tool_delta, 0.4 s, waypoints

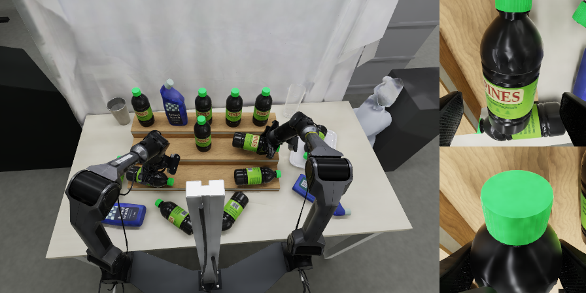R 174 835 568, -46 87 19, -25 8 -96, 65. L -261 848 455, -31 95 8, -23 1 -97, 85. Camera 976, 0 83 56, 100 0 0

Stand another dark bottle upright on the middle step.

R493496491502499499473 L501499503500499501501
